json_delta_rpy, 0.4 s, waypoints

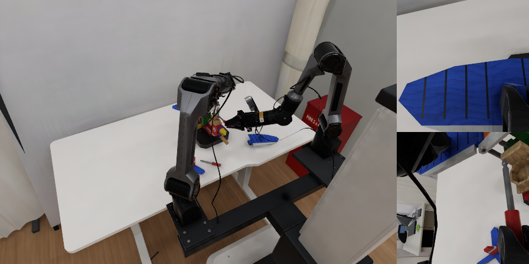R 234 -7 176, 59 70 -39, 3 -50 -86, 12. L 377 82 220, 63 28 -72, 5 -95 -32, 8. Camera -392 449 840, 66 -33 -68, -45 -89 0

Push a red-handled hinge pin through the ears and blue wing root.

{"right": {"position": {"x": 9.2, "y": 22.7, "z": 14.6}, "rotation": {"roll": 0.0, "pitch": -0.4, "yaw": -0.9}, "grip": 0.00}, "left": {"grip": 0.00}}
